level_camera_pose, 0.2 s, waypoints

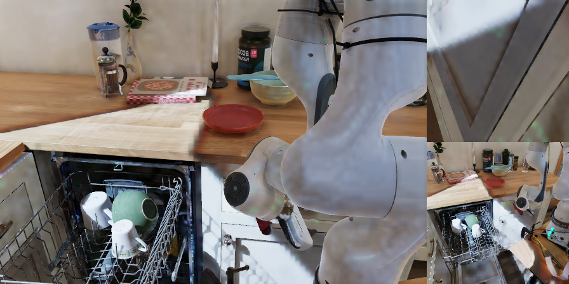R 254 614 747, 62 62 49, -26 -43 87, 82. Camera 459, 0 46 89, 100 0 0
R564654437562562549474457587082

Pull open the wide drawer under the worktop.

R564653436562561549474457587082
